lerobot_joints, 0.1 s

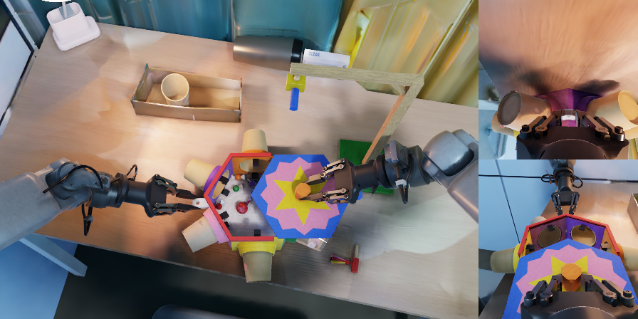R joints 18 49 -91 61 61 22 -59, 499 -84 122, -15 78 -61, 98 19 1, 30. L joints 12 -37 63 -68 132 25 -43, 454 146 52, 16 -85 -50, 98 18 0, 22. Camera 120 -13 1089, 40 7 -91, 18 -98 0
{"right_j1.pos": 18.1, "right_j2.pos": 49.4, "right_j3.pos": -90.6, "right_j4.pos": 61.5, "right_j5.pos": 61.3, "right_j6.pos": 22.2, "right_j7.pos": -59.2, "right_grip.pos": 33, "left_j1.pos": 11.6, "left_j2.pos": -37.0, "left_j3.pos": 62.8, "left_j4.pos": -67.7, "left_j5.pos": 131.7, "left_j6.pos": 24.6, "left_j7.pos": -43.4, "left_grip.pos": 24}

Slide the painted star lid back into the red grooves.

{"right_j1.pos": 18.3, "right_j2.pos": 50.1, "right_j3.pos": -90.7, "right_j4.pos": 62.8, "right_j5.pos": 61.0, "right_j6.pos": 20.9, "right_j7.pos": -57.7, "right_grip.pos": 0, "left_j1.pos": 11.6, "left_j2.pos": -37.0, "left_j3.pos": 62.8, "left_j4.pos": -67.7, "left_j5.pos": 131.7, "left_j6.pos": 24.6, "left_j7.pos": -43.4, "left_grip.pos": 0}
